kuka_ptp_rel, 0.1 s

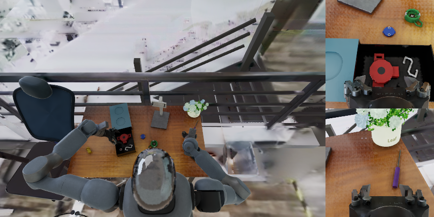R joints -50 51 -3 120 87 -31 75, 485 -225 44, 64 -12 -76, -24 -97 -5, 65. L joints -23 -15 75 -92 -39 15 52, 447 298 51, 14 -48 -87, -96 -27 -1, 88. Camera -94 -32 1268, 55 1 -84, -1 -100 -1

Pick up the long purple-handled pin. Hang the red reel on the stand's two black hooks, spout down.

R: PTP_REL {A1 0.84, A2 0.63, A3 -0.26, A4 -0.60, A5 0.75, A6 0.83, A7 1.95}
R: GRIP(65.7)
L: GRIP(88.7)
